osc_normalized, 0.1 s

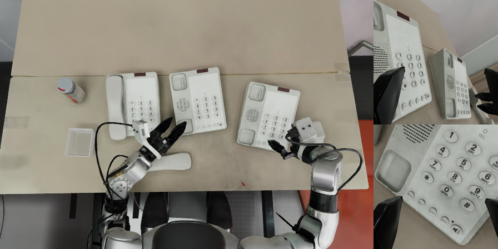R 302 -268 75, 49 40 -77, 43 -88 -19, 75. L 317 51 143, 79 -60 -9, -34 -56 76, 70. Camera 147 14 863, 22 1 -97, 5 -100 0

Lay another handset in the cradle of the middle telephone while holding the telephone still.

[-0.012, -0.087, 0.004, -0.020, 0.018, -0.056, -0.78, -0.016, -0.050, 0.007, -0.050, -0.006, -0.022, -0.64]
